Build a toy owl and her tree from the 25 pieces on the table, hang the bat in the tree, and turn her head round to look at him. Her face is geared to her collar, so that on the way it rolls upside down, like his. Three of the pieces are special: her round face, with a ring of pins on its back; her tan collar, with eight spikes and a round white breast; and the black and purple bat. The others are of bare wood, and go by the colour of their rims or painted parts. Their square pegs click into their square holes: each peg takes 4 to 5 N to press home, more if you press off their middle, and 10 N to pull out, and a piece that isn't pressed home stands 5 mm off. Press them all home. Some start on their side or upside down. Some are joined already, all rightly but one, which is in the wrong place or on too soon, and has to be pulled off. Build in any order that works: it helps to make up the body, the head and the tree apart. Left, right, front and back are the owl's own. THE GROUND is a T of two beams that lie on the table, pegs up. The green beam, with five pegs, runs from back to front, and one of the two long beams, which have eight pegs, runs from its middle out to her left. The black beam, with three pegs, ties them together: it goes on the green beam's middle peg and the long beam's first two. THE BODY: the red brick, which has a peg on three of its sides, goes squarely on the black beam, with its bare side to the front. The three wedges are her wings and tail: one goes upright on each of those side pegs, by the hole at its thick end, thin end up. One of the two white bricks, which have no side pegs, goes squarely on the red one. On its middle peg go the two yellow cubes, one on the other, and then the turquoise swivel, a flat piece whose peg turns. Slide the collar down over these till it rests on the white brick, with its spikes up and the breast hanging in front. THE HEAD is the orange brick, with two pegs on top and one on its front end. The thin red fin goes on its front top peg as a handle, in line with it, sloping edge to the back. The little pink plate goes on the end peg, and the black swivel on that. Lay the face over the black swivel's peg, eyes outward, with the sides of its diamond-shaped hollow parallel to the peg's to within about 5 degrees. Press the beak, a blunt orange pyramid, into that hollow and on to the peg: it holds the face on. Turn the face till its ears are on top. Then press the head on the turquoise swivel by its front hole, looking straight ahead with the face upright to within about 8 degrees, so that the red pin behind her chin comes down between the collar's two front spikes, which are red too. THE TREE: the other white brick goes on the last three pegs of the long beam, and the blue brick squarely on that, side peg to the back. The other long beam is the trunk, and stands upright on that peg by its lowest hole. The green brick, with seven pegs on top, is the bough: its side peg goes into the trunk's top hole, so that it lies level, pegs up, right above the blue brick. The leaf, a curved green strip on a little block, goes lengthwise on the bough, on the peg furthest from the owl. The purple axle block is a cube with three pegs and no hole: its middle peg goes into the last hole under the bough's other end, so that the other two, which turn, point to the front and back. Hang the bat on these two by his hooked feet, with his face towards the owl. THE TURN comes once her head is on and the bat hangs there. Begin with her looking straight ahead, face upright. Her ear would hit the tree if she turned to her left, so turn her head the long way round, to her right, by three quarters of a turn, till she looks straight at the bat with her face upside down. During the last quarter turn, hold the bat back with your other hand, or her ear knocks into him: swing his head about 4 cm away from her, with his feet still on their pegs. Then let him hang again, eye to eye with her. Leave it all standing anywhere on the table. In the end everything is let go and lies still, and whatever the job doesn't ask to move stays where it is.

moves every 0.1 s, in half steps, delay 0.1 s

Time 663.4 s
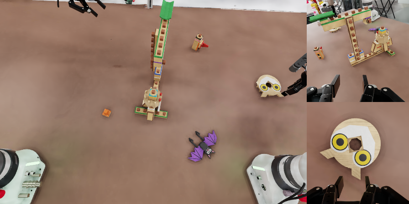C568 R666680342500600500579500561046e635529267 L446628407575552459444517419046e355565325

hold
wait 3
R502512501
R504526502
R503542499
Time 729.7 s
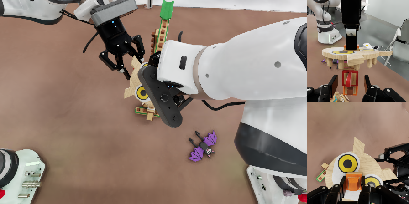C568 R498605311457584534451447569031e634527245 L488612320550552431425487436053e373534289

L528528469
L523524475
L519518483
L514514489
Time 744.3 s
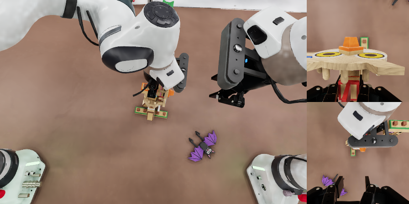C568 R540601306478596519517485597046e659536231 L501648326500600503483503402032e394539288

L499506497
L499504497
L499504497
L499504497
L499504497
L499504497
L499504497
L496502498
L496502498
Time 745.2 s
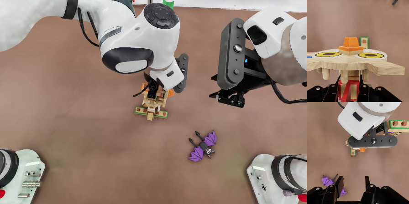C568 R540601306478596519517485597046e659536231 L501648326500600503483503402032e395539288

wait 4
L497506496
L497512496
L496518494497500501490
L494522493
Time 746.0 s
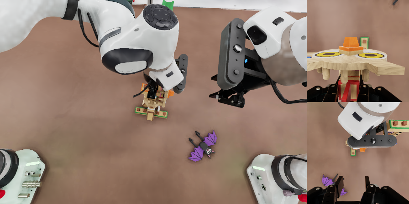C568 R540601306478596519517485597046e659536231 L501649326500600503483503402032e394539289

L493522492496500505490
L491528491496500505490
L492532489496500505490
L490536489493500506490
L488540488493500506490
L488544488493500506490
L486548487493500506490
L486550487493500506490
L485552484492500507490
L485554484492500507490
L485554484492500507490
L485554484492500507490
L485554484492500507490
L485554484492500507490
L485554484492500507490
L485554484492500507490
L485554484492500507490
L485554484492500507490
L490538489494500504490
L494522493496500503490
L497510496499500502490
L501500498
L500500500500500500515
L500500500500500500515
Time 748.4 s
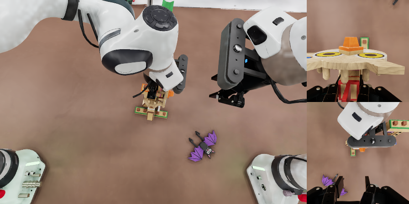C568 R540601306478596519517485597046e659536231 L501649326501600503483503402032e395539289

L500500500500500500515
L498500499500500500508
hold
hold
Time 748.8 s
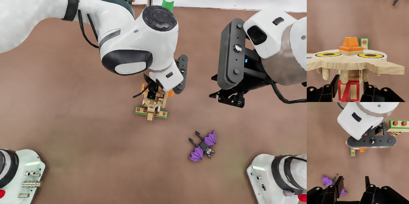C568 R540601306478596519517485597046e659536231 L501650326501600503483503402047e394539288

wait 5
R513502506 L498492499
R523504513498500499500 L498484499
R554510530495500496500 L498464499
R581514545493498492500 L498444499
R615518561490496489500 L497418496
R638520569486494487500 L498394495
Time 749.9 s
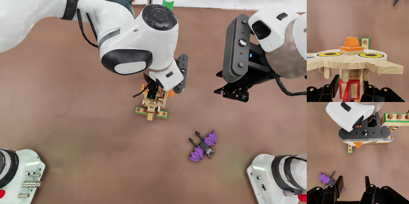C568 R547603311481596518519486597046e660536230 L501648326501600504483504402047e394539287

R635520566486494487500 L491384491
R625520559485494489500 L485382491
R594516540489494490500 L451400492496506500500
R568512525492494494500 L420418491493508501500
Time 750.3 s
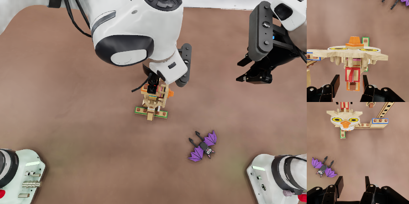C568 R566606322487598513518490598046e662537229 L500635326500600506484506401047e391535282

R538506509494494495500 L371444492493510501500
R520500500495494496500 L332464491497510501500
R511498496497494496500 L301476490499510502528
R509498495497494496500 L285482492504508502528
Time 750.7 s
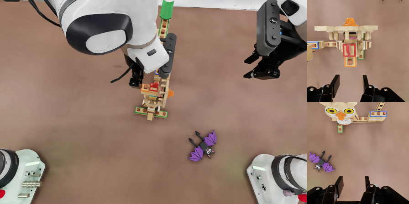C568 R571607325488599511519492598046e662538229 L485628326500600500481500402048e384530269

R509498495496494498500 L293484489507510499526
R509498495496494498500 L306488484508510497512
R506496496498494499500 L365508467506516496500
R505496498 L419526451504522495500
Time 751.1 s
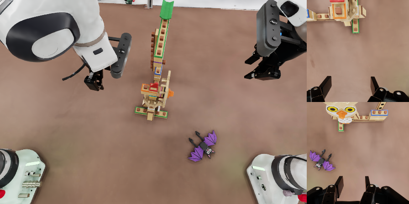C568 R572607325489599510517492598046e662538229 L455628326497600501478501402075e375527246

R503494499 L502558426502530496500
R500496500 L561582412499534497500
R497496501 L607600400499538497500
R496498500 L633610397496540498500
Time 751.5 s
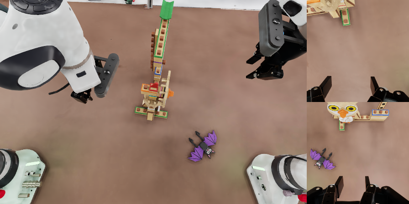C568 R573607325489599510516492598046e663538229 L450637317496600506467504406075e371529237

R496500498 L644618396494538499500
L649620400492536503500
L652622403492536503500
L661620401488536503500
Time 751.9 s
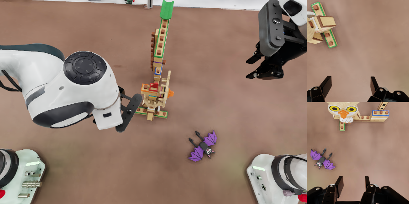C568 R573607324489599510515492599046e663538229 L465654303495599510450506414075e378528248

L676608408485532499500
L685600417482528500500
L701578440482522500500
L705558464486516502500
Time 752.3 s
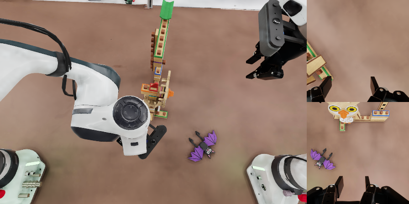C568 R573607324488599510515492599046e663538229 L485669289495599510435505424075e392534274

L715534491491510505500
L720516507496506505500
L726506514498506504500
L727504516
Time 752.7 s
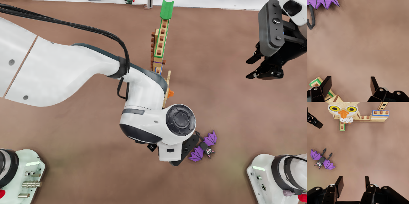C568 R573607324488599510515492599046e663538229 L513675284495600506430501429075e412550287

L707512516498506504500
L688524518498506504500
L645536520497506505500
L609544523496504505500
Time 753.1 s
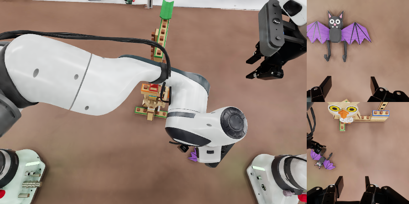C568 R573607324488599510515492599046e663538229 L540674284495600507428502430075e429568286

L567544523496504503500
L537538524
L517524526
L507512523
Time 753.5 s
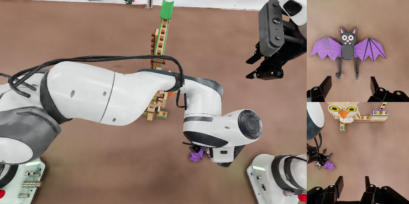C568 R573607324489599510515492599046e663538229 L550681284495600506428501430075e438582282

L506502520
L505498518
L505500518
L503500517
L503502517
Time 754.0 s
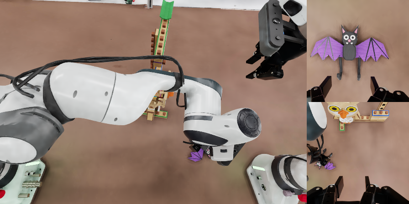C568 R573607324489599510516492598046e663538229 L551682285495600506428501430075e438583282

L502502514
L503504508
L504504502
L504502497
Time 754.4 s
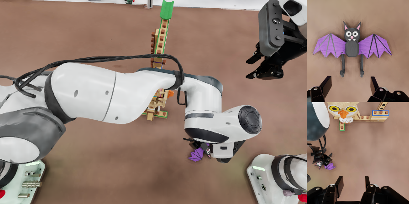C568 R573607324489599510516492598046e663538229 L551682287494600506427500432075e438584282

L503500495
L500498496
L499496497
L498496499
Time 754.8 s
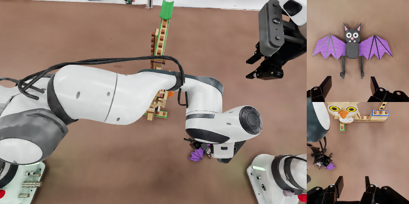C568 R573607324489599510516492598046e663538229 L551682287494600506427500432075e439586282

L497498501
hold
L497498501
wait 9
L496514500
L495530502
L495544502
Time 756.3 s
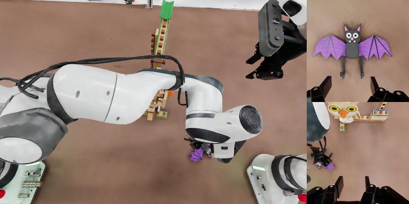C568 R573607324489599509516492598046e663538229 L551682287494600506427499432075e439586282

L498554504
L502558505
L506558507
L506550507
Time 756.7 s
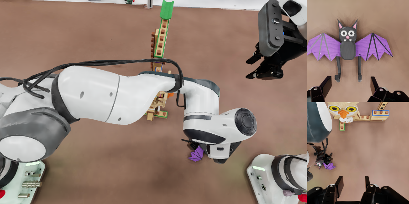C568 R573607324489599509516492598046e663538229 L549688286492600506426498432075e439587283

L508542506
L508530506502496496500
L508522506502496496500
L511514505504496495500
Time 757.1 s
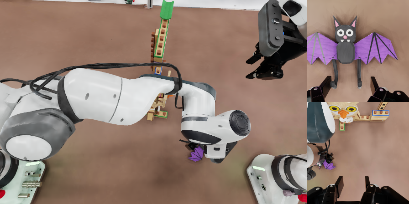C568 R573607324489599509516492598046e663538229 L549693287492600505426497432075e439590283

L513512506503496495500
L511510505503496495500
L511510505502496496500
L509510504504496497500
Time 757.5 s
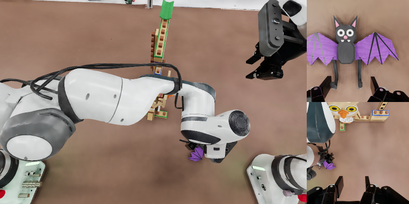C568 R573607324489599509516492598046e663538229 L549693287493600505426498432075e440590283

L507510503
L507508499
L505504498
L505500498
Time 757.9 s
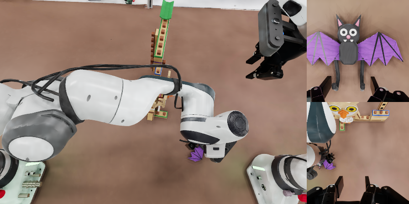C568 R573607324489599509516492598046e663538229 L550695287493600506427499431075e440590283

L504498500
L504496502500500500460
L503498504498500499460
L501498503498500499460
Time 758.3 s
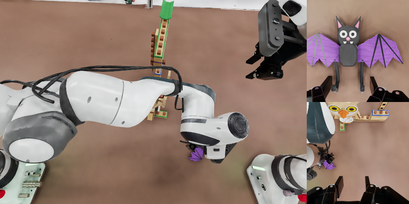C568 R573607324489599509516492598046e663538229 L550695287494600507427500431064e440591282

L500500500500500500460
L500502500498500499460
L500500500498500499460
L500500500498500499460
